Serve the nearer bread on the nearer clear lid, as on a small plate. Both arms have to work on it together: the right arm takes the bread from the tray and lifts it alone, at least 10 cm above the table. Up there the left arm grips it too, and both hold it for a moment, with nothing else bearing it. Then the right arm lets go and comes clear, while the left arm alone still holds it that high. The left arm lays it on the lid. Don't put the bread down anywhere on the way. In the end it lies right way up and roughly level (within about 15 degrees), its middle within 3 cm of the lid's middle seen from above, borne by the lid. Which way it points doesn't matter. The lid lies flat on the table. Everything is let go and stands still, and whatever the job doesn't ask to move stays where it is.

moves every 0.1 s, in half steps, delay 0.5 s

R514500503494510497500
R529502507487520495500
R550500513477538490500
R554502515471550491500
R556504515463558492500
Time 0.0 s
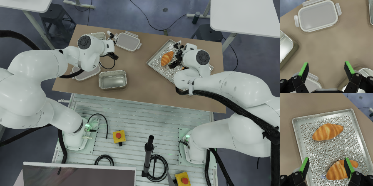C567 R568735407486585551583483553084e604626280 L462735421524586545579510439083e402625304

R552506517461560496500
R552510515458560502500
R548510515460560506500
R543514512461562512500
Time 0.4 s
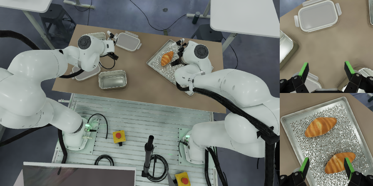C567 R575736407498591542592485537084e602626281 L462735421524586545579510439083e402625304

R543516510463562516500
R541522512468560521500
R541526510470562523500
R535530507474558525500
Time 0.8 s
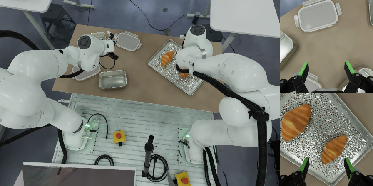C567 R587738409511599511599490497084e601626294 L462735421524586545579510439083e402625304

R529534507478552524500
R521530506486538519500
R512526503491526515500
R502510502497512506500
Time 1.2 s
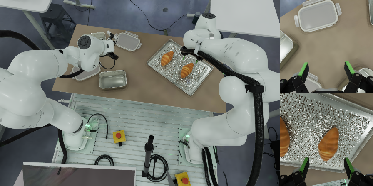C567 R595742411500599486591495459084e605630310 L462735421524586545579510439083e402625304

hold
hold
hold
hold
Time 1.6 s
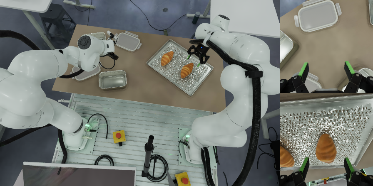C567 R602749411476594475570499428084e611634320 L462735421524586545579510439083e402625304

hold
hold
hold
hold
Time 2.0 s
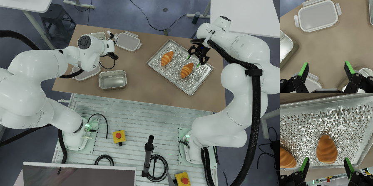C567 R602751412472592475566500425084e612635322 L462735421524586545579510439083e402625304

R497518494
R493536489500502500500
R493532493
R490528497
R490520497
R489528495
R492524497
R494516501
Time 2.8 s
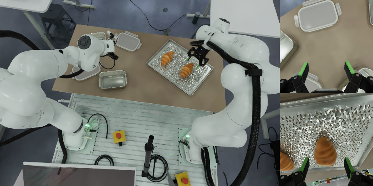C567 R602755410472593475566499425084e612635322 L462735421524586545579510439083e402625304

R494512499
R492516499
R492518499
R494516499
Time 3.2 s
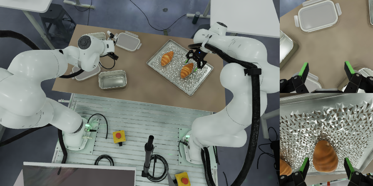C567 R600759409472593475565499424084e612636323 L462735421524586545579510439083e402625304

R494514499
R494508501
R496504502
R496502502
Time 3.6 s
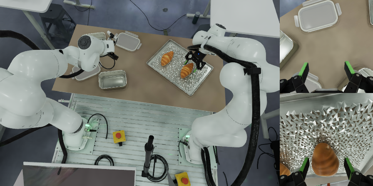C567 R600762408472593475565499424084e612636323 L462735421524586545579510439083e402625304

R498502502
hold
hold
hold
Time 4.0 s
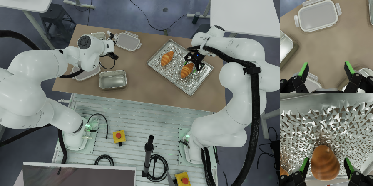C567 R599764407472593475565499424084e612636324 L462735421524586545579510439083e402625304

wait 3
R500500502500502500460 L512492495496488502500
R500498500500502500460 L525486489490476505500
R500500500500500500460 L539474484485462510500
R500500500500500500460 L541470484481452510500
R500500500500500500460 L539472484479448510500
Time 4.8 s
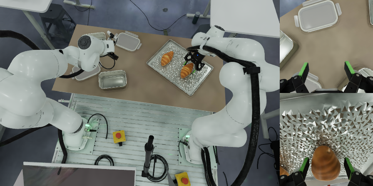C567 R599764408472593475565500424084e612636324 L462735421524586545579510439083e403625304

R500500498500500500460 L539476488479446508500
R496482498500500500460 L535480490476446504500
R494466499500500500460 L535480490476448502500
R484428498500506500490 L535478488478448498500
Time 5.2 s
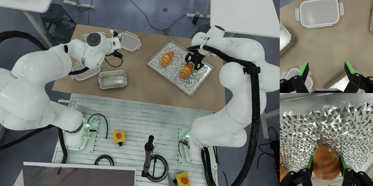C567 R599764408471593475565500424061e612636324 L467732418512590541590508456083e407625302

R476406496500512500490 L535480486478448496500
R455390492500520500490 L535480486477448494500
R439388492500526500490 L535480486477448492500
R415404490500532500490 L535478486479448490500
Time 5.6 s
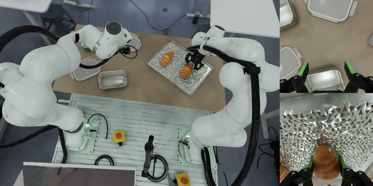C567 R598763408471593475565500424059e611636323 L475727415495596527600507493083e412626306

R400420488500534500490 L535480484481448488500
R384448485500536500490 L535478486482448486500
R378464486500538500490 L535480486484448485500
R374484486500538500490 L535480486486448483500
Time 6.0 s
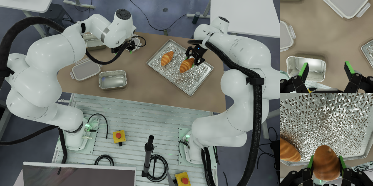C567 R592743407469593479556500417059e608631313 L482724412492599508595505531083e415627316

R374492486502538500490 L537480484486448481500
R372496489502538500490 L539476484490448479500
R372496487502536500490 L539476484492448479500
R384496487500528500490 L542476482496448478500
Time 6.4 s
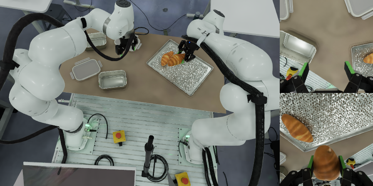C567 R570728405465593487533499406059e603627301 L489719409501600493576504565083e416628321

R397496490500524500490 L544478482496450478500
R425498497500516500490 L538480482498460484500
R446498501502510498490 L531484485501472488500
R478500502 L516490494501486494500
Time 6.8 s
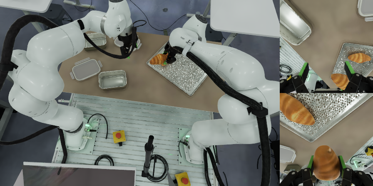C567 R543726402462593497506499400059e599627295 L497715406519597487546502589083e415627319

R494498503 L504498498
hold
hold
hold
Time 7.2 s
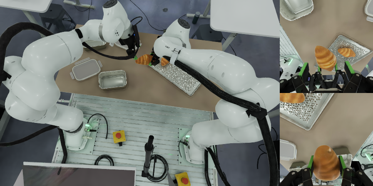C567 R523725400462593503491499400059e596627296 L506710403535593494515501599083e414626312

hold
L506522497
L510542495
L516554496
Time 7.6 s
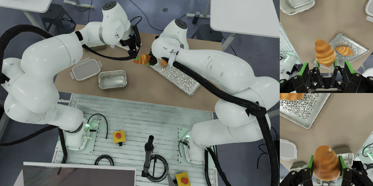C567 R522725400463593503489499401059e596627296 L507710402537593496511500599083e413626310

L516542498
L512528499
L508518497
L508516497
L508514499
L508516499
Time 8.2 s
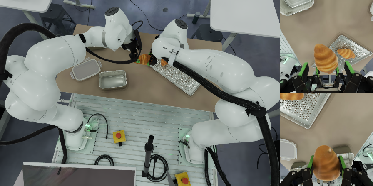C567 R522725400463593504489500401059e596627296 L509717401537593495512500599083e414626312

L506516499
L506514499
L506514499
L504512500
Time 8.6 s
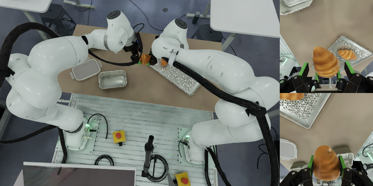C567 R522725400463593504489500401059e596627296 L511721401537593495512500599083e415627314

L502506500500500500460
L502502500500500500460
L502500500500500500460
L500500500500500500460
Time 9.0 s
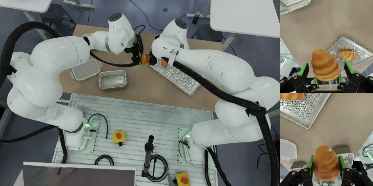C567 R522725400463593504489500401059e596627296 L512724401537593495512500599083e416627316

L500502500500500502460
L500502500500500502460
L500502500500500500460
hold
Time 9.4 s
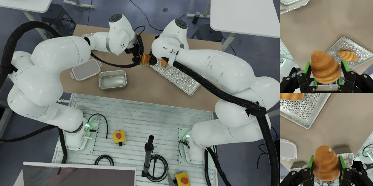C567 R522725400463593504489500401059e596627296 L512725401537593495512500599066e416627317

hold
hold
hold
hold
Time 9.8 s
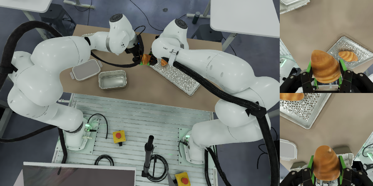C567 R522725400463593503489500401059e596627296 L512725401537593495512500599061e416627317

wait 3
R498498500500500502525
R498498500500500502525
R498498498500500500525
R504504500500500498518
R516488498500500498510 L500494500
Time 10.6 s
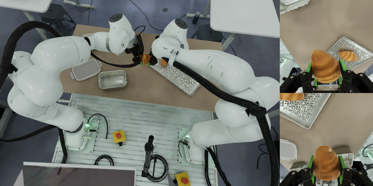C567 R522725400463593504489500401059e596627296 L512725401537593495512500599061e416627317

R522466502 L500494500
R538434496500498498500
R547422491498496498500
R570434493497490492500 L476500500
